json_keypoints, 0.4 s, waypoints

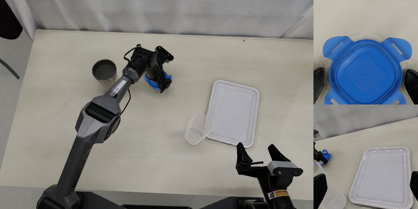R 179 -275 207, 93 12 -36, 3 -97 -25, 99. L 496 27 19, 16 -18 -97, -71 -70 1, 98. Camera 52 18 912, 34 1 -94, 3 -100 0
{"right": {"points": [67.6, -289.7, 249.6, 177.0, -217.6, 221.4, 180.5, -333.2, 191.9]}, "left": {"points": [476.0, 47.9, 135.5, 453.5, -14.6, 19.4, 537.7, 68.1, 18.6]}}

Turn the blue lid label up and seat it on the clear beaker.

{"right": {"points": [67.6, -289.6, 249.5, 176.9, -217.4, 221.2, 180.5, -333.1, 191.7]}, "left": {"points": [476.4, 47.7, 130.9, 453.0, -14.8, 14.8, 537.9, 68.6, 13.8]}}
